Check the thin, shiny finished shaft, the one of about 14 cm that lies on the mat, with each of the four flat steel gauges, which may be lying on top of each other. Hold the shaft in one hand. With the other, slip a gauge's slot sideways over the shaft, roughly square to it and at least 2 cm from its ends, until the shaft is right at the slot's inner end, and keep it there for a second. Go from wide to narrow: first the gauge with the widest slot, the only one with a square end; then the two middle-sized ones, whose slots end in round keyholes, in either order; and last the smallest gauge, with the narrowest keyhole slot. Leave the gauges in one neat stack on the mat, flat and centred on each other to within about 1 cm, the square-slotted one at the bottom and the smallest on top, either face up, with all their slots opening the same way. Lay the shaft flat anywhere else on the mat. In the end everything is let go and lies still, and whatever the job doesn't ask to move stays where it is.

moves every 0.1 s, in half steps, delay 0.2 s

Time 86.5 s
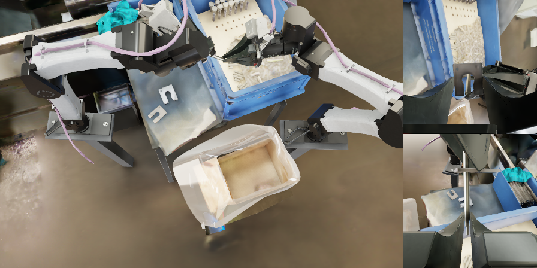C575 R513693354401511491490488599009 L500681357536559572573434517048

L502506480501506504490
L502506486500506503490
L501506489
L500506490
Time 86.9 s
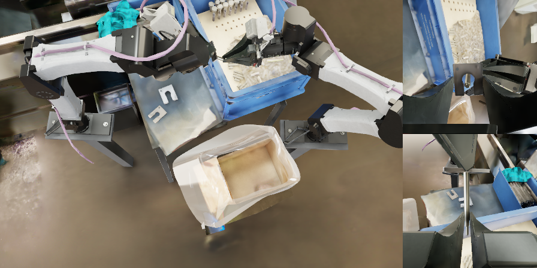C575 R513693354401511491490488599009 L501681354538559571574434515048

L500506490
L499506493
L499506493
L498506494
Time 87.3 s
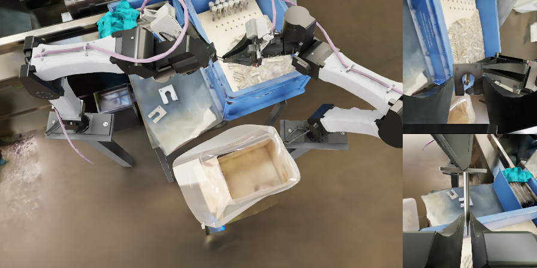C575 R513693354401511491490488599009 L501681353538558571574434514048

L498506494
L499506493
L499506493
L499506496
L500504497
L500506497
L500504497
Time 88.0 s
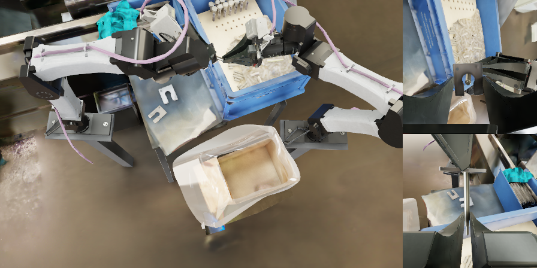C575 R513693354401511490489488599008 L501681353538559571574435514048

L500504497
L500504497
L500504497
L500504497
L500504497
L500504497
L500504497
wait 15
L499498506
L499498511500498500490
L494498522500494500490
L492498532500492500490
L489498544500488500490
L485498552500486500490
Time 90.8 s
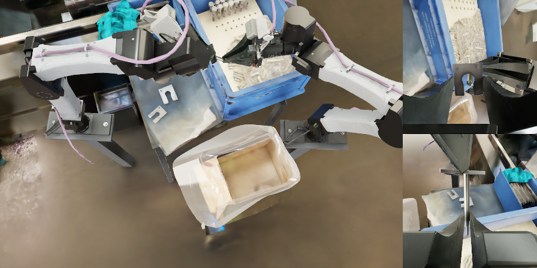C575 R513693354401511491490488599008 L501682353538559571575435515048

R501500494 L481496563501484502490
R500500490500494500492 L475496572504480502490
R501498489498492501492 L471494581507478502490
R501498489498494501492 L468492583507476502490
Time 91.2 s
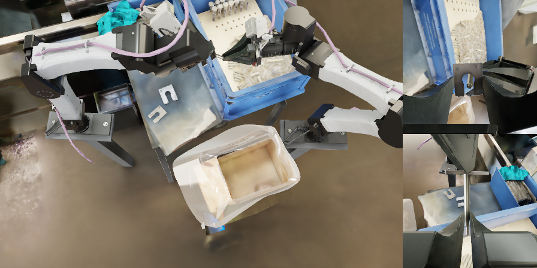C575 R513693356401512494493488599009 L500683358535561571573435520048

R501500489498494501492 L462496585507482502490
R501500492 L461500586507486502490
R501500494 L450522569508492504490
R499500496 L440540549509494505490
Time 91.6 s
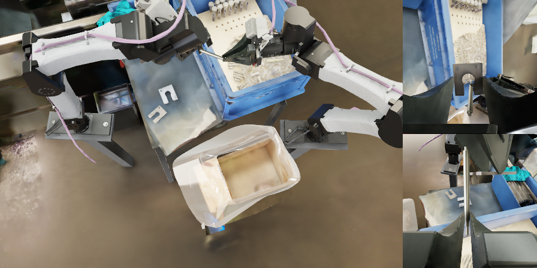C575 R513693355401512492491488599009 L496684368530562573571435526048

L434556526508496507490
L437562516508494507490
L447552516506494505490
L449552512504492512490
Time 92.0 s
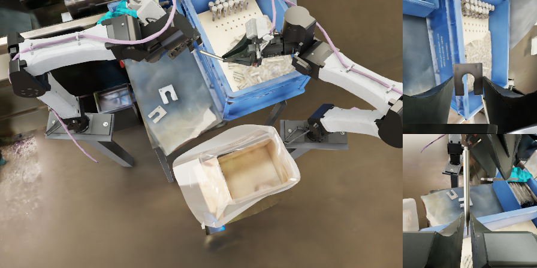C575 R512693355401511491490488599009 L489693370531561573571434525048

L449556507502490519490
L456550506502488519490
L457554503500486523490
L459556496500486526490
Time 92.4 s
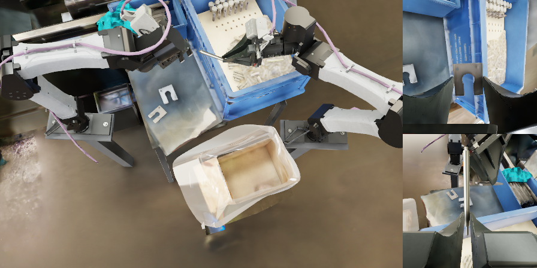C575 R513693354401511491490488599009 L481704368525566571577442526048

L464554500501486524490
L472564499501486527490
L472574497499486531490
L476568498501488530490
